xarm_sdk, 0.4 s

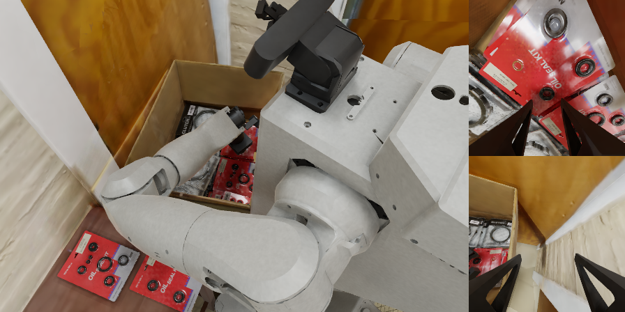R 469 -430 212, 78 3 -63, 33 -87 37, 89. L 389 -204 -116, 2 -17 -99, -97 23 -6, 47. Camera -14 342 979, 31 -40 -86, -79 -61 0
right.set_servo_cartesian([469.1, -429.7, 211.7, 149.3, -43.4, 42.9])
right.set_gripper_position(840)
left.set_servo_cartesian([389.3, -203.6, -115.6, -176.4, -9.2, -103.8])
left.set_gripper_position(442)

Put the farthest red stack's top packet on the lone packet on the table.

right.set_servo_cartesian([469.1, -429.9, 211.6, 149.3, -43.3, 42.8])
left.set_servo_cartesian([388.6, -207.3, -121.7, -176.9, -8.2, -103.7])
